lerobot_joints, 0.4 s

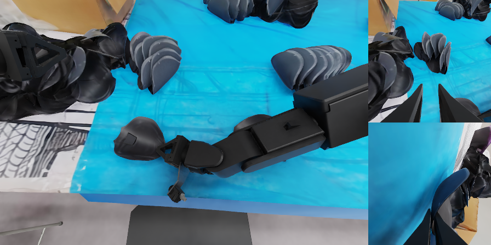R joints -61 22 116 -115 33 11 36, 377 88 27, 33 82 -47, 2 50 87, 4. L joints 11 -46 6 133 61 17 -73, 493 276 245, 77 -36 -52, -34 -93 14, 22. Torso joints 100. Base. Camera 217 25 451, 50 0 -86, 0 -100 0
{"right_j1.pos": -61.0, "right_j2.pos": 22.1, "right_j3.pos": 115.6, "right_j4.pos": -115.4, "right_j5.pos": 32.7, "right_j6.pos": 11.0, "right_j7.pos": 35.5, "right_grip.pos": 4, "left_j1.pos": 10.9, "left_j2.pos": -46.1, "left_j3.pos": 6.2, "left_j4.pos": 132.9, "left_j5.pos": 61.2, "left_j6.pos": 16.8, "left_j7.pos": -72.5, "left_grip.pos": 22, "t1.pos": 100.0, "forward.pos": 0.0, "left.pos": 0.0, "turn_left.pos": 0.0}

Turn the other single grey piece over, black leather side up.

{"right_j1.pos": -60.4, "right_j2.pos": 22.1, "right_j3.pos": 115.3, "right_j4.pos": -115.4, "right_j5.pos": 33.2, "right_j6.pos": 11.1, "right_j7.pos": 35.4, "right_grip.pos": 18, "left_j1.pos": 11.0, "left_j2.pos": -46.1, "left_j3.pos": 5.8, "left_j4.pos": 132.8, "left_j5.pos": 61.2, "left_j6.pos": 16.8, "left_j7.pos": -72.9, "left_grip.pos": 29, "t1.pos": 100.0, "forward.pos": 0.0, "left.pos": 0.0, "turn_left.pos": 0.0}
